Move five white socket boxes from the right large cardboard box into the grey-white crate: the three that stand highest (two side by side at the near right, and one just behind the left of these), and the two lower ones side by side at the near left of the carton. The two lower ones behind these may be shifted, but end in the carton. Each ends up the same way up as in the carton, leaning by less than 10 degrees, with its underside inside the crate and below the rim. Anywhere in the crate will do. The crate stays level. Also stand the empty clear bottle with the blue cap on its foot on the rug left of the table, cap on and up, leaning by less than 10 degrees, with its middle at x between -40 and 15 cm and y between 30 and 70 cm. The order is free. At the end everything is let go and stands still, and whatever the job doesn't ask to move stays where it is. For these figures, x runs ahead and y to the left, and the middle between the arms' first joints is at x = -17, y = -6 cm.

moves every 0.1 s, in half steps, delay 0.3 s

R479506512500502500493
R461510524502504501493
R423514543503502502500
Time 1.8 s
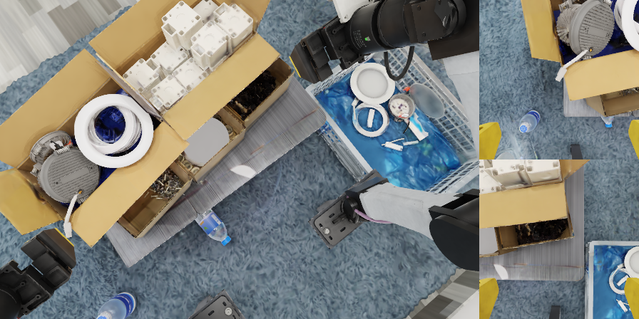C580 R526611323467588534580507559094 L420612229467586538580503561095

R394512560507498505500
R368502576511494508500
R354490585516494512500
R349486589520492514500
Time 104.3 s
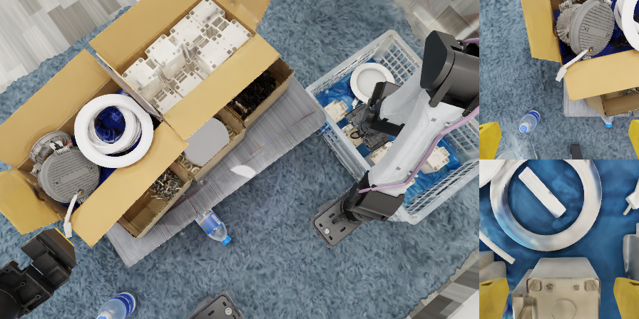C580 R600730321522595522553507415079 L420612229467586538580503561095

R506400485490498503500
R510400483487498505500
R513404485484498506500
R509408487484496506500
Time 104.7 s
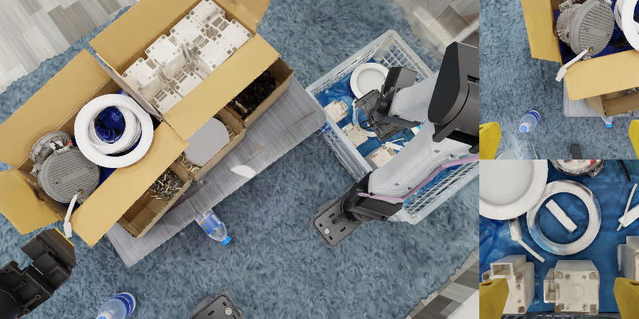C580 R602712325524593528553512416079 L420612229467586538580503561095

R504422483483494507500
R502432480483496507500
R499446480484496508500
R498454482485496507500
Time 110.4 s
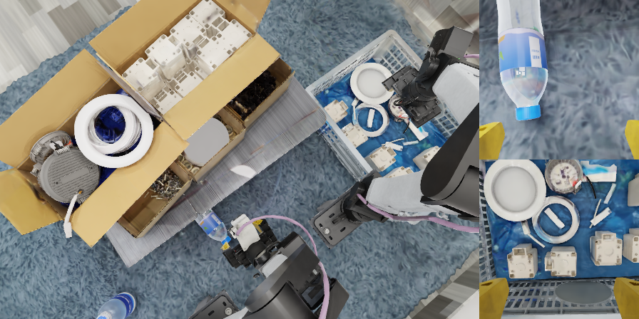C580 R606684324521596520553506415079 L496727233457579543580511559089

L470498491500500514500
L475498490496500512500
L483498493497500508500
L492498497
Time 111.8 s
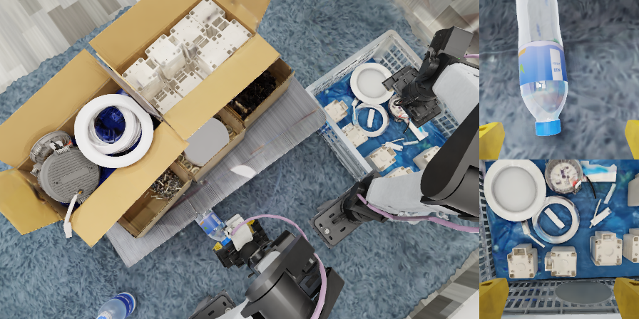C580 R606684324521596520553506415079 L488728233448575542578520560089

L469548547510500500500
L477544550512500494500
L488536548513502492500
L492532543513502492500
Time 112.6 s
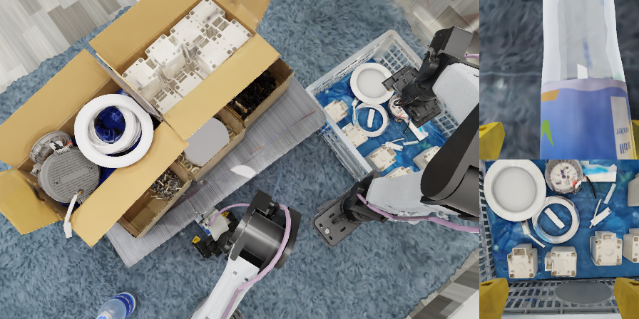C580 R606684324521596520553506415079 L471742237440571536571527566089

L511502522511502495500
L511502520509500494500
L508502516508500496500
L508502516508500496500
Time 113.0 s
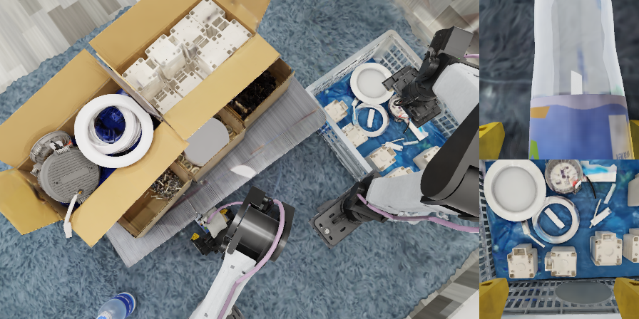C580 R606684324521596520553506415079 L470744239440571538571525566089

L508502513507500497500
L504500508
L502500504
hold
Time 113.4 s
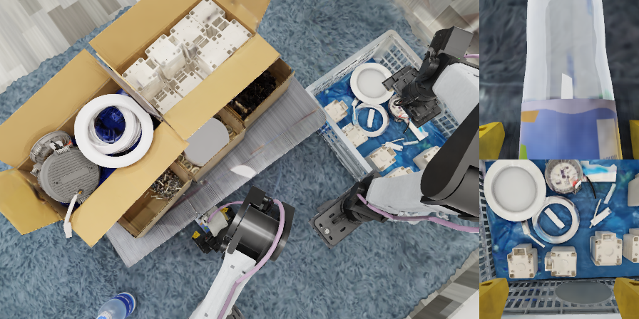C580 R606684324521596520553506415079 L471744241442571540572522566089

hold
hold
L500500500500500500495
L500500500500500500495
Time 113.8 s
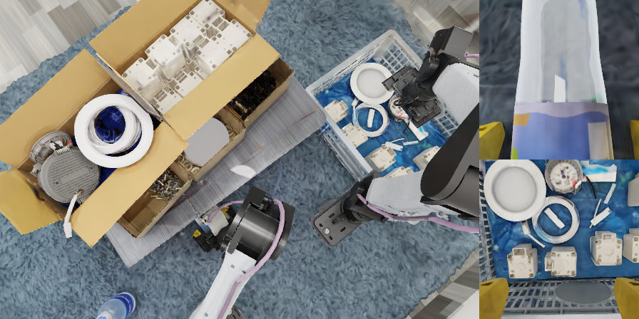C580 R606684324521596520553506415079 L472744242442570541572520567089

L501500498500500500492
L501500498500500500492
L500500500500500500492
L498500499500500500492
L498500499500500500492
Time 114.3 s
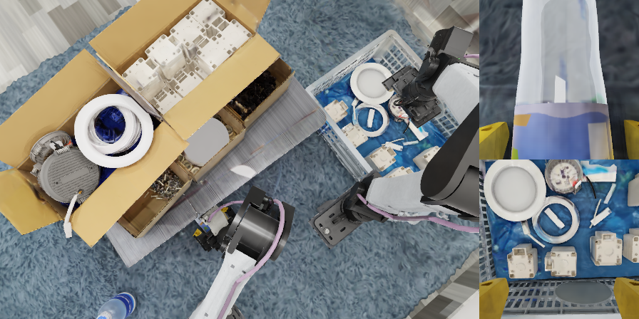C580 R606684324521596520553506415079 L472744242442570541572521567080

L500500500500500500492
L500500500500500500492
L501500498500500500492
L500500500500500500492
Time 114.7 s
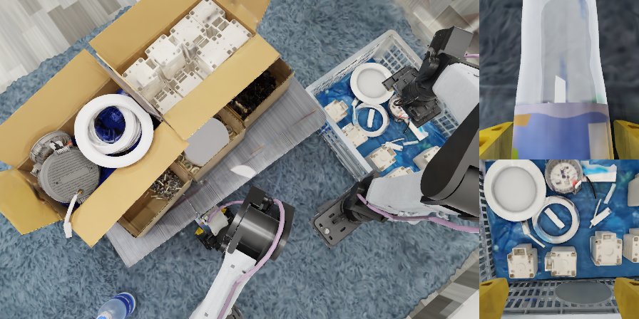C580 R606684324521596520553506415079 L472744242442570541572520567069

L498500499500500500492
L498500499498500499492
L501500498498500499492
L501500498498500499495
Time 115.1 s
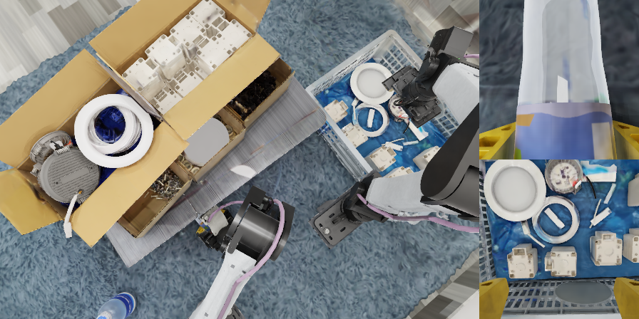C580 R606684324521596520553506415079 L472744242442570541572520567058

L501500498498500499495
L501500498498500499506
hold
hold
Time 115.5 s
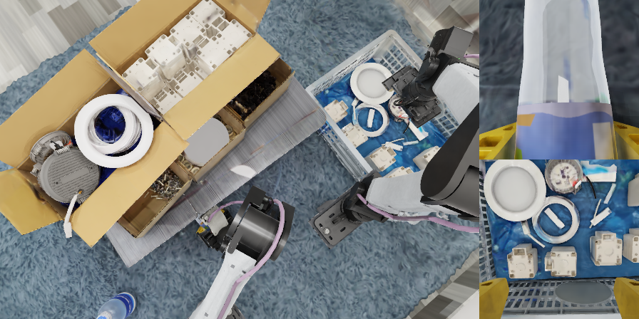C580 R606684324521596520553506415079 L472744242442570541572520567056

hold
L508488499502498497500
L515478496505494496500
L536464487508492489500
L559454483513490482500
L590452463511498474500
L609458440503502468500
L617450428488510465500
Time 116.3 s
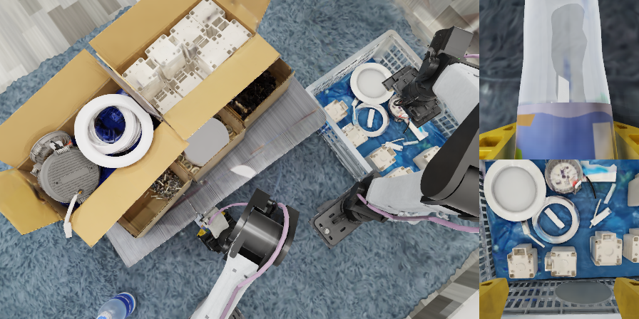C580 R606684324521596520553506415079 L474742240442571541571519568056

L620440428478516462500
L607424446470514459500
L594418456464512460500
L578412462457508460500
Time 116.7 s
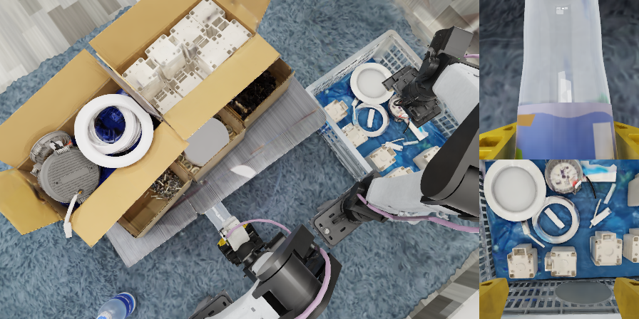C580 R606684324521596520553506415079 L492734233458578547579506561056

L568408460453510459500
L553400459448504459500
L544392462444498458500
L528384464441484456500
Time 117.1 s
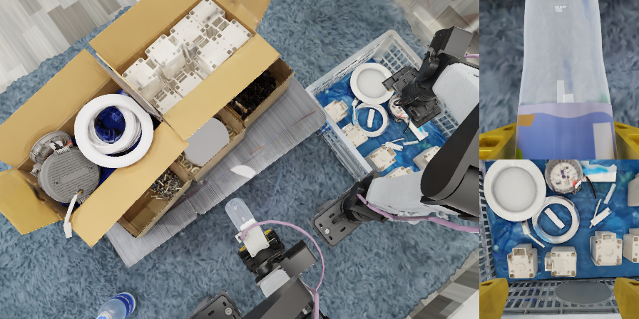C580 R606684324521596520553506415079 L508719229481590539583494555056

L515378462439474455500
L496380460439460455500
L485382462439450455500
L478388472444440455500
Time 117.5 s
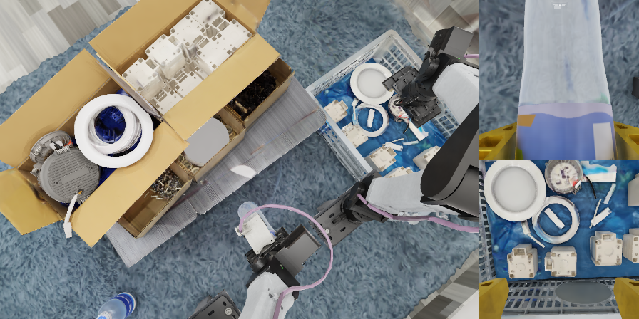C580 R606684324521596520553506415079 L515700228502598519577486562056

L477390481449434454500
L473390490456430454500
L468388497461428455500
L457388502466426459500
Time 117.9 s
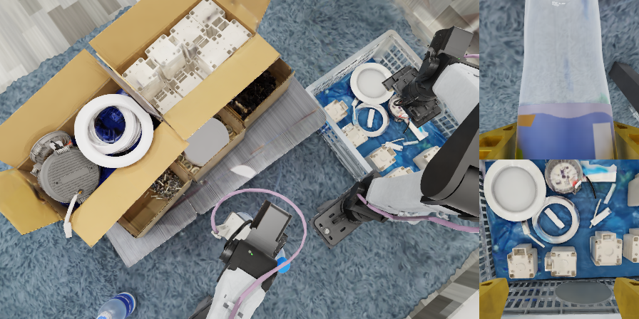C580 R606684324521596520553506415079 L512683227520598499553489584056

L449386503472426460500
L435390495474424467500
L422390489478424472500
L410400478482426480500
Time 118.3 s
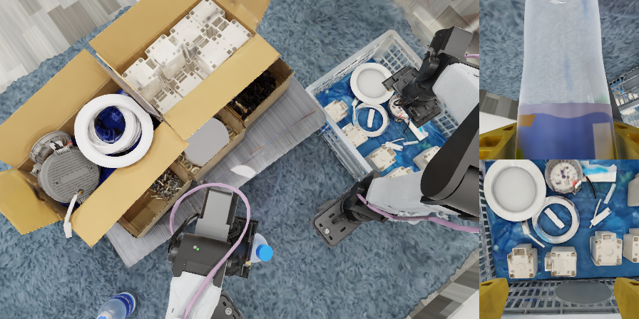C580 R606684324521596520553506415079 L504668230539592497514498599056

L404410469486428488500
L402428458489432495500
L399440453492436501500
L393456447491438509500
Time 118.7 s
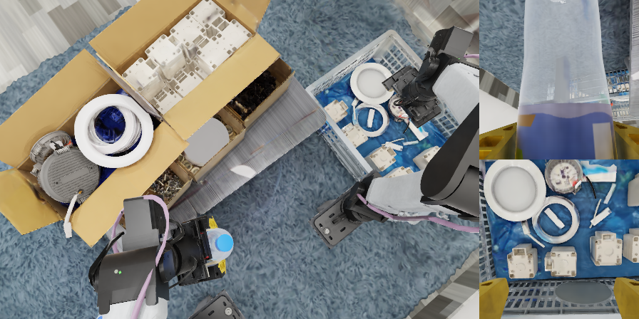C580 R606684324521596520553506415079 L491655232546589507476505597056

L388466443490440515500
L387476435487440515500
L386484429482440515500
L383494422483446510500
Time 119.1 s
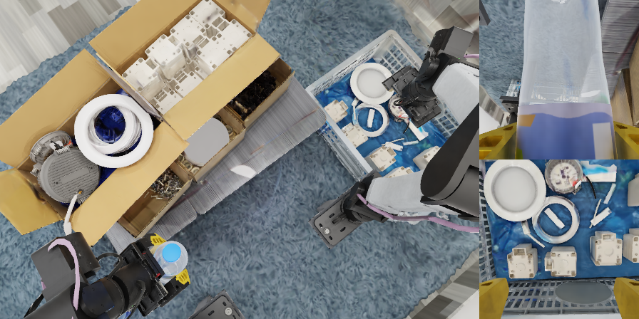C580 R606684324521596520553506415079 L470646227537590522435509575056

L383502420484454508500
L377510428495478511500
L371514436504500515500
L357524456518526523500
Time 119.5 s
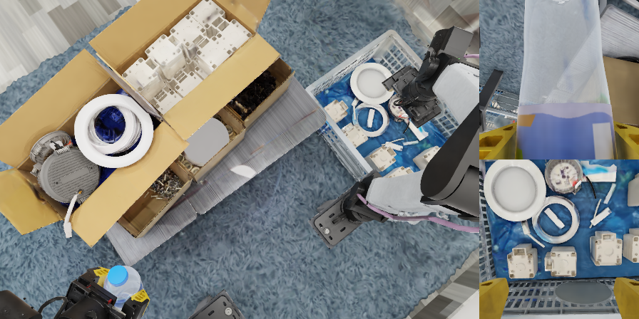C580 R606684324521596520553506415079 L450646217523594524412510546056

L348532469528544530500
L344544485534546531500
L341550496540542533500
L344562502543522526500
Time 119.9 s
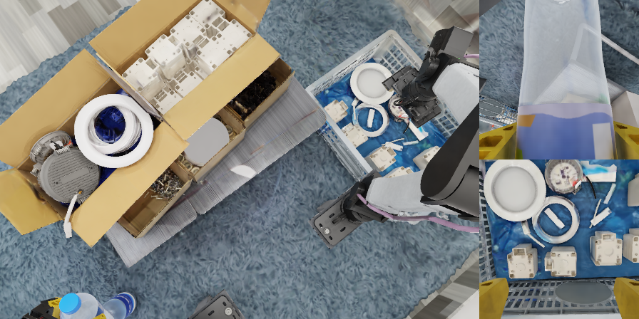C580 R606684324521596520553506415079 L431651206521595525408509539056

L349570506546504518500
L359580506545480505500
L366586506547464496500
L380590503544452487500
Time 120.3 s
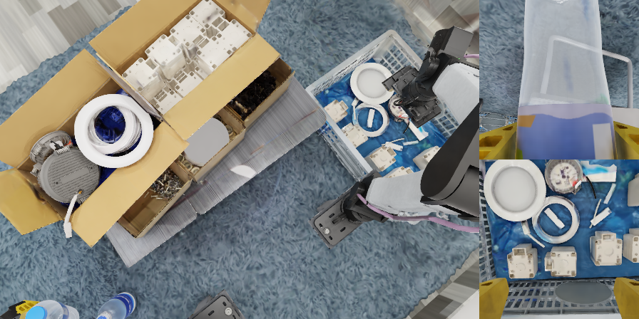C580 R606684324521596520553506415079 L409664201519591536415497552056

L391590501542446483500
L411588501537448482500
L424586500532454483500
L442576503525466488500
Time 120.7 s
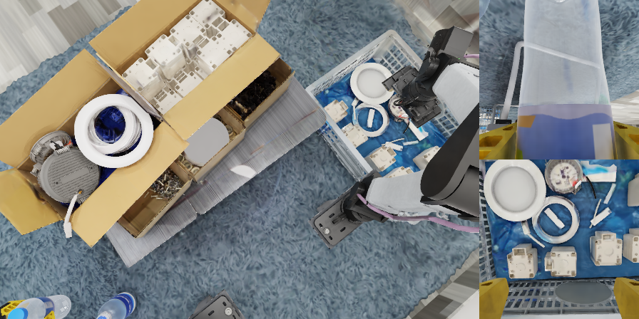C580 R606684324521596520553506415079 L391682200518582555407496537056

L450570504521474495500
L467554506516482499500
L471542506513486502500
L474536506511490505500
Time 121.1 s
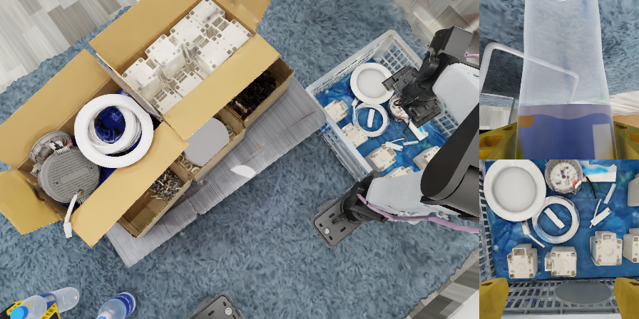C580 R606684324521596520553506415079 L383699199515574566402503519056

L477534505509492504500
L478534504509492504500
L479532505509492504500
L482524505509494504500
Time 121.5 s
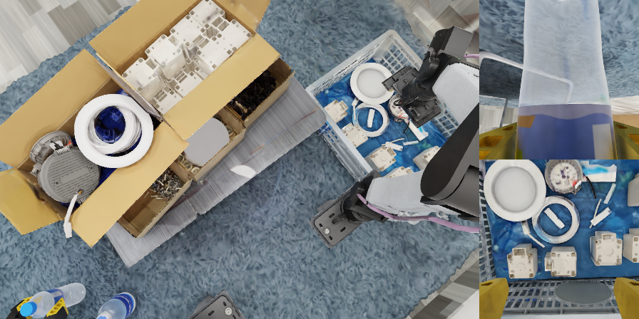C580 R606684324521596520553506415079 L382708200513572568401504515056

L482516505509494504500
L482506505510494503500
L482498505510494503500
L484498506509494501500
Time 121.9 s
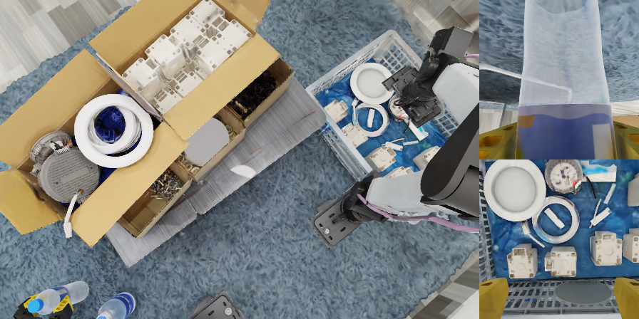C580 R606684324521596520553506415079 L382714200512573568401504514056

L488498504509494501500
L489498505509494501500
L489498505509494501500
L489498505507496500500
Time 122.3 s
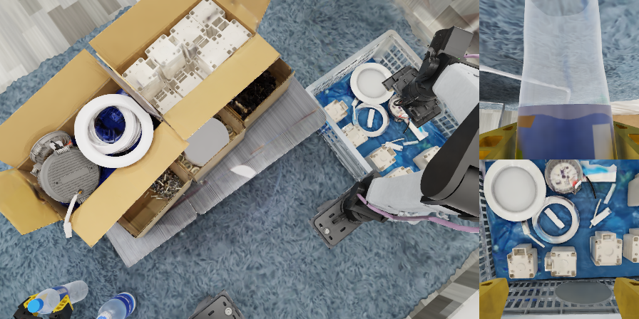C580 R606684324521596520553506415079 L381715200512572568401503514056

L492498504
L496498502
hold
hold
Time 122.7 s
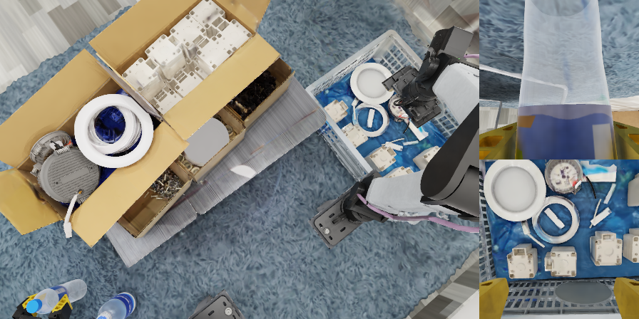C580 R606684324521596520553506415079 L380715200510570570401502512056

hold
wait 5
L502498501500500500539
L502498501500500500539
L502500501500500500523
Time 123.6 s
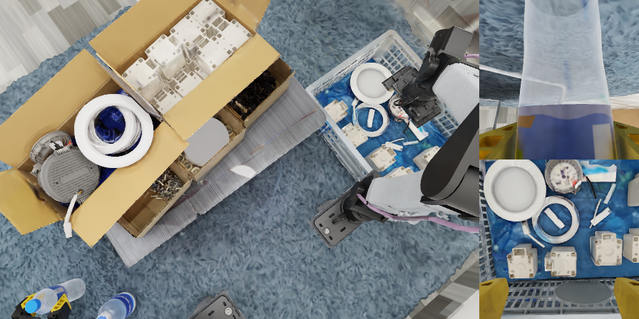C580 R606684324521596520553506415079 L379715200510570571401501512056

hold
hold
hold
hold
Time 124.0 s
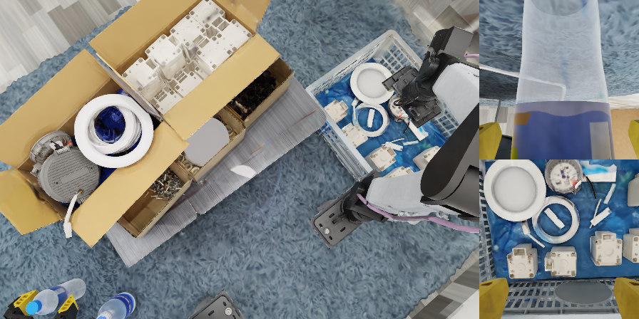C580 R606684324521596520553506415079 L379715200510570571401502512094

hold
L499496480499502502500
L494494459498504506500
L491478440498504506500
L488466428497504505500
L496456433
L505452445496504495500
L513454460499506492500
L512454469499504492500
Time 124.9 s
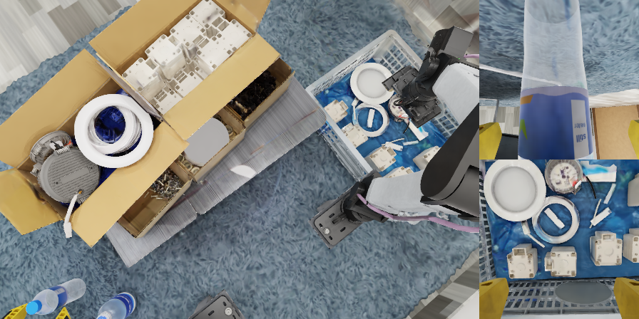C580 R606684324521596520553506415079 L377710192506569572401498510094

L508466479496506495500
L506478487497506498500
L504484491496506499500
L501488491494506501500
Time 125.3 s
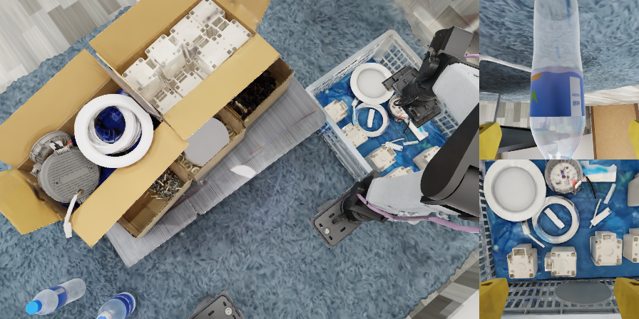C580 R606684324521596520553506415079 L377705186508568573400501509094

L497490490493504503500
L495490489495504504500
L494490491495504504500
L495490494497502505500
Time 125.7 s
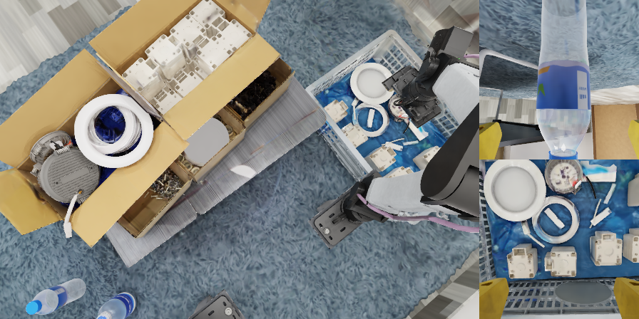C580 R606684324521596520553506415079 L378703185510568573401504510094

L498494496
L500494497
L498494499
L498494499
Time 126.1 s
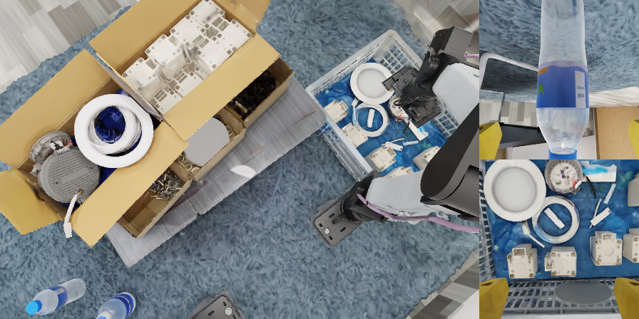C580 R606684324521596520553506415079 L378703184510569572401503511094

L500496500
hold
hold
hold
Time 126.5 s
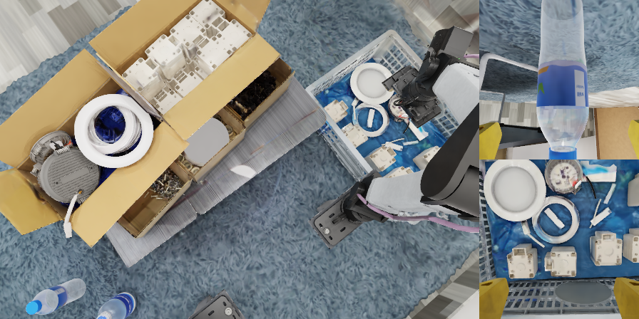C580 R606684324521596520553506415079 L378702184510569571401502512094

L497502500
hold
hold
hold
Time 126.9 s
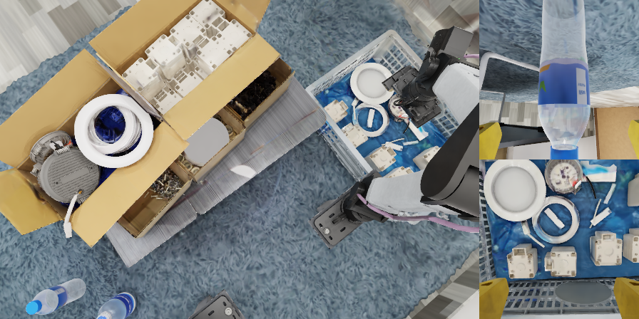C580 R606684324521596520553506415079 L378702184510569571401502512094

hold
hold
hold
hold
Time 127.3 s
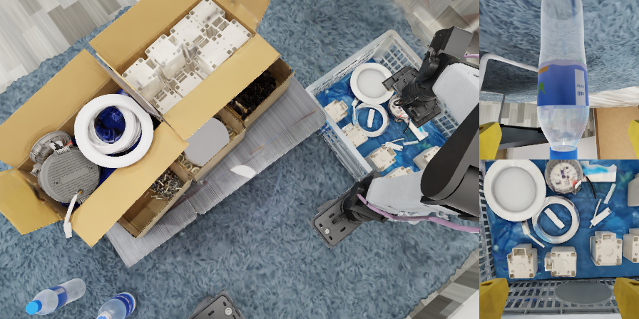C580 R606684324521596520553506415079 L378702184510570571401502512094

hold
hold
hold
hold
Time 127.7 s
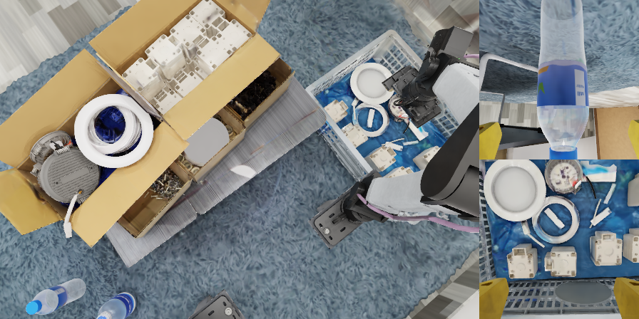C580 R606684324521596520553506415079 L378702184509570571401502512094

hold
hold
hold
hold
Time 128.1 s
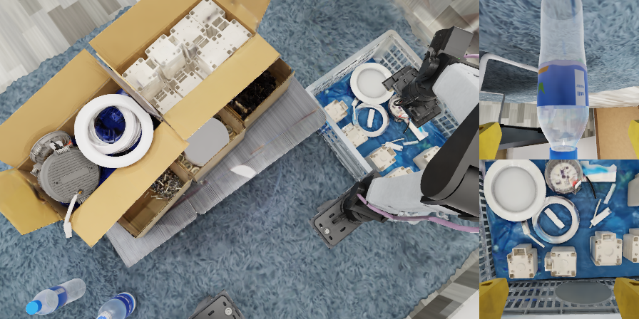C580 R606684324521596520553506415079 L378702184509570571401502512094

done
